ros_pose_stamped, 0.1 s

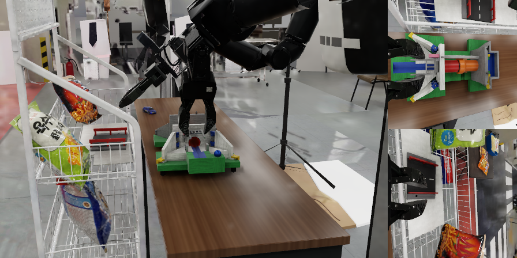R 648 -271 135, 76 -7 -65, -9 -100 0, 30. L 474 32 119, -4 -35 -94, -100 10 0, 39. Camera 698 1046 438, -20 -94 -29, -98 21 0
right_pose: {position: {x: 0.6485, y: -0.2708, z: 0.1347}, orientation: {x: 0.907, y: -0.042, z: 0.419, w: 0.021}}
right_gripper: {position: 0.0300}
left_pose: {position: {x: 0.4737, y: 0.0317, z: 0.1195}, orientation: {x: 0.660, y: -0.730, z: 0.118, w: 0.132}}
left_gripper: {position: 0.0393}

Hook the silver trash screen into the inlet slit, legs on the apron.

right_pose: {position: {x: 0.6484, y: -0.2707, z: 0.1347}, orientation: {x: 0.906, y: -0.042, z: 0.420, w: 0.021}}
right_gripper: {position: 0.0292}
left_pose: {position: {x: 0.4737, y: 0.0308, z: 0.1185}, orientation: {x: 0.658, y: -0.729, z: 0.126, w: 0.141}}
left_gripper: {position: 0.0201}
